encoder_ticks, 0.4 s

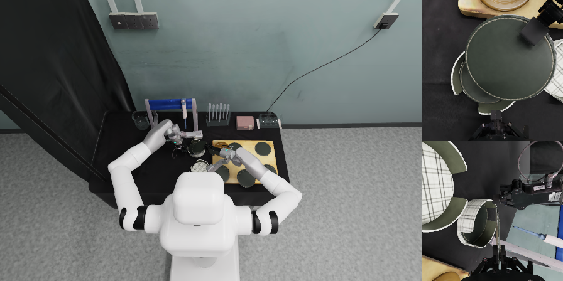R joints 40 41 -62 -92 -39 -14 20, 481 -5 102, 45 75 -48, 25 41 88, 4. L joints -68 29 81 -69 -13 43 -59, 496 116 43, 6 -27 -96, -98 -20 0, 0. Camera -153 -29 1329, 49 -1 -87, 2 -100 2
2506,2520,1344,1002,1602,1891,2278,4,1270,2382,2971,1268,1902,2533,1376,0

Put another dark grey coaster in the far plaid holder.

2532,2499,1338,1010,1615,1899,2333,0,1270,2382,2971,1268,1902,2533,1376,0
